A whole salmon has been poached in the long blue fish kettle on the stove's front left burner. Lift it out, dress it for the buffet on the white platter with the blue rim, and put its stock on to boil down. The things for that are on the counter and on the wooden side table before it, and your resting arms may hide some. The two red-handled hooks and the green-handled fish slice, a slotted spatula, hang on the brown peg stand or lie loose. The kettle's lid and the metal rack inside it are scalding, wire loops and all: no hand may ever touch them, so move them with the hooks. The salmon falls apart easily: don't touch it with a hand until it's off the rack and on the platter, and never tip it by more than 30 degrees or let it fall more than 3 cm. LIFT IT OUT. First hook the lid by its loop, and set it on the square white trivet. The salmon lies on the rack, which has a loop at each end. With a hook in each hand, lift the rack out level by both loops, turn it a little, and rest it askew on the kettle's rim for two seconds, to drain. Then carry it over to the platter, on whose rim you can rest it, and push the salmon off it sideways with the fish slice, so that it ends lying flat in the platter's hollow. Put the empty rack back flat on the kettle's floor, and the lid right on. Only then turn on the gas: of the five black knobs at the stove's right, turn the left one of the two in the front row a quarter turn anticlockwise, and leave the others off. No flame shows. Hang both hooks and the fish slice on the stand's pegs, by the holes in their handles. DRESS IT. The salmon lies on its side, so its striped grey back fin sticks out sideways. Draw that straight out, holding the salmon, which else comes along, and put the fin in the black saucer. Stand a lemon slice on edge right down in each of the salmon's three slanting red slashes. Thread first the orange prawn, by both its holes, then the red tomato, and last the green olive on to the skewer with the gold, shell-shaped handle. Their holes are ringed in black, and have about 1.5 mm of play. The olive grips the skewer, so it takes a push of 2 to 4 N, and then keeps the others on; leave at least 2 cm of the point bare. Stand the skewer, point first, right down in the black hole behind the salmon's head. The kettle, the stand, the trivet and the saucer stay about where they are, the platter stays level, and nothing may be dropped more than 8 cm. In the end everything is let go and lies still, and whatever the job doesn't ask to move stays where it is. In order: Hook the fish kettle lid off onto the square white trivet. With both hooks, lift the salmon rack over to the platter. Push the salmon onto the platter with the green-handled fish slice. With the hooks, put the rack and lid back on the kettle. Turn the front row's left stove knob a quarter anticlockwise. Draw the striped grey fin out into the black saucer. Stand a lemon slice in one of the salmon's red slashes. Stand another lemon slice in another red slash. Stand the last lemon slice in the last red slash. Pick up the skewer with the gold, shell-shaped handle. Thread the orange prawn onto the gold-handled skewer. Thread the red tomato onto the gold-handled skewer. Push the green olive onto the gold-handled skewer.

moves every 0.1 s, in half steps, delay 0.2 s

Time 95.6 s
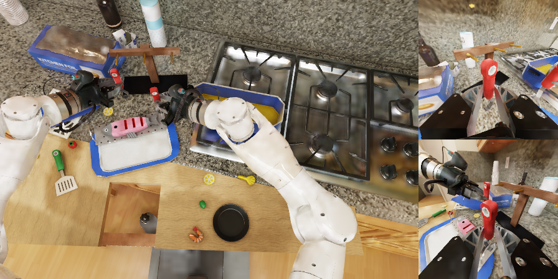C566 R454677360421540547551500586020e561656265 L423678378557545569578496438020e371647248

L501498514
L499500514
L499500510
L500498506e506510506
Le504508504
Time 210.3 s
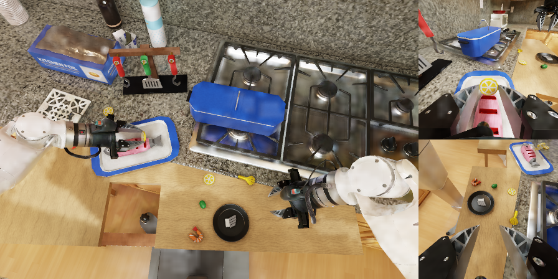C566 R540686280448585497494500600042e600630208 L442697336583553518522500402037e373625251

L506512504
L506512502
L504508502
L504502502
hold
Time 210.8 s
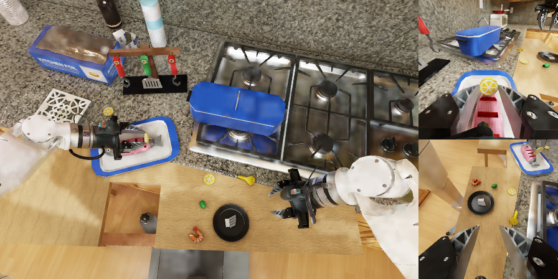C566 R540686280448585497494500600042e600630208 L443700337583552518522500402037e374626252

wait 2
L498502502500500498490
L494508500
L494512498
L496512498
L496510498
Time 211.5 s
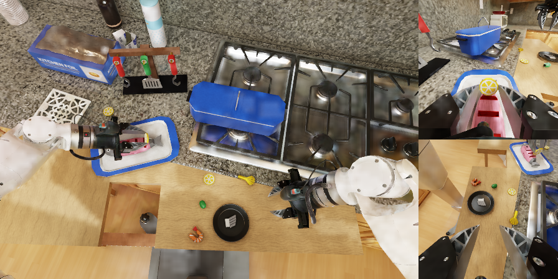C566 R540686280448585497494500600042e600630208 L443700337584552519522500402037e374626253

L496508498
L500506498
L502506498
L504504500
L504504500
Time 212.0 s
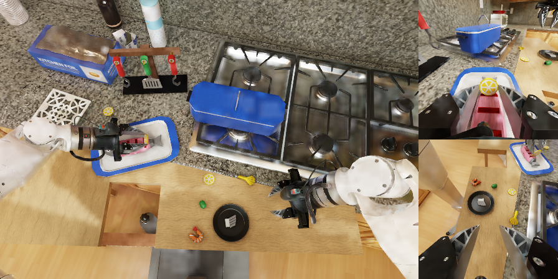C566 R540686280448585497494500600042e600630208 L442703337584552519522500402037e374627253

L502504500
L500506498
L496508498
L494510498
L494510498
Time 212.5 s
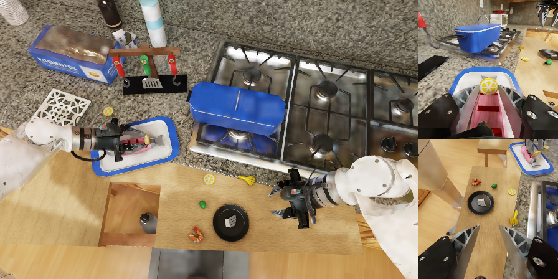C566 R540686280448585497494500600042e600630208 L443704337584551518522500402037e374628253

L496510496
L496508496
L496508498
L496508498
L496510498
